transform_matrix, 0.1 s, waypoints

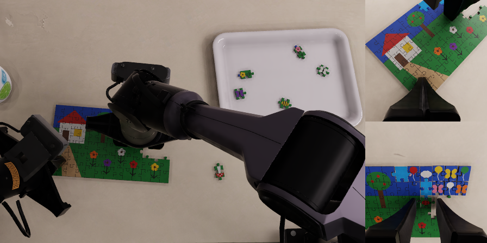R 198 3 17, 0 -1 -100, -5 -100 1, 28. L 150 136 15, 34 -40 -85, -74 -67 3, 0. Camera -6 4 836, 28 -9 -96, 2 -100 9
right matrix: 0.999 -0.048 0.001 0.198 -0.048 -0.999 -0.009 0.003 0.002 0.009 -1.000 0.017; gripper: 0.028
left matrix: 0.583 -0.740 0.337 0.150 -0.620 -0.672 -0.405 0.136 0.526 0.027 -0.850 0.015; gripper: 0.000

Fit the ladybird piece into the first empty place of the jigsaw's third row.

right matrix: 0.999 -0.045 0.005 0.198 -0.045 -0.999 -0.005 0.002 0.005 0.004 -1.000 0.033; gripper: 0.027
left matrix: 0.590 -0.741 0.320 0.146 -0.631 -0.671 -0.390 0.141 0.504 0.029 -0.864 0.011
